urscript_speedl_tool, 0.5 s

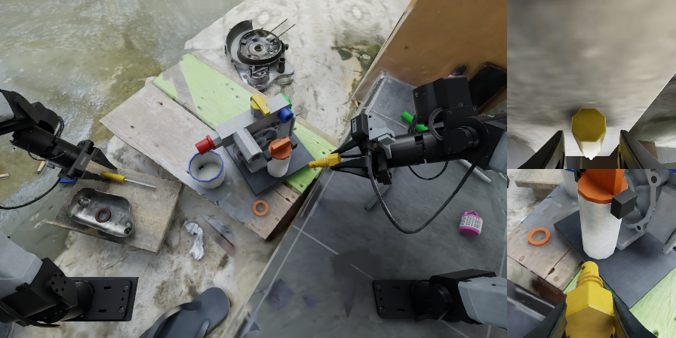R 174 438 205, -81 57 9, 12 1 99, 28. L -392 596 239, 54 83 -15, 25 1 97, 36. Camera 692, 0 92 39, 100 0 0

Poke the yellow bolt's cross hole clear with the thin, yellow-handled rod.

speedl(in_tool([0.000, 0.000, 0.000, 0.00, 0.00, 0.00]), a=5) # right
rq_move(255) # right
speedl(in_tool([-0.006, -0.006, -0.014, 0.02, -0.02, 0.01]), a=5) # left
rq_move(161) # left
